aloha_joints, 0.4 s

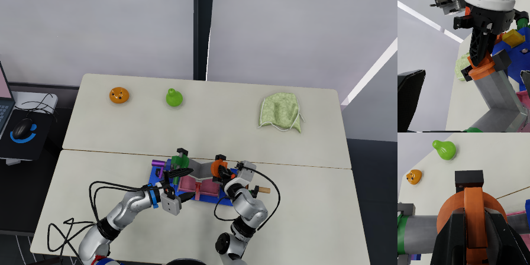R joints -62 8 -40 -8 94 82 -81, 388 -79 208, 82 34 -46, -6 -75 -65, 13. L joints -54 62 -22 -20 -22 3 -39, 310 16 273, 43 -89 -18, -55 -9 -83, 81. Camera 39 -18 1109, 47 3 -88, 6 -100 0
[-0.935, 1.078, -0.392, -0.351, -0.376, 0.054, -0.674, 0.99, -1.085, 0.133, -0.696, -0.147, 1.649, 1.434, -1.417, 0.16]

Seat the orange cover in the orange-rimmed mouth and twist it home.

[-0.935, 1.078, -0.392, -0.351, -0.376, 0.054, -0.674, 0.99, -1.087, 0.126, -0.685, -0.140, 1.659, 1.428, -1.426, 0.34]
